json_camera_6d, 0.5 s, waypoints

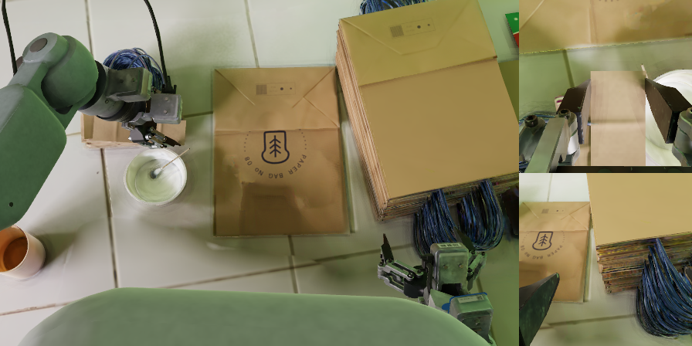R 231 85 991, -6 -59 80, 100 -10 0, 101. L -141 -71 1170, 43 22 88, -5 98 -21, 43. Camera 1196, 0 -27 -96
{"right": {"position": [0.231, 0.085, 0.991], "rotation": [-0.076, -0.798, -0.598, 0.995, -0.098, 0.004], "gripper": 0.101}, "left": {"position": [-0.141, -0.071, 1.170], "rotation": [0.903, -0.046, -0.428, -0.052, 0.975, -0.215], "gripper": 0.043}}

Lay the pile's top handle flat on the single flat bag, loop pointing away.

{"right": {"position": [0.231, 0.085, 0.991], "rotation": [-0.076, -0.798, -0.598, 0.995, -0.098, 0.004], "gripper": 0.101}, "left": {"position": [-0.139, -0.075, 1.157], "rotation": [0.902, -0.048, -0.429, -0.050, 0.975, -0.215], "gripper": 0.030}}
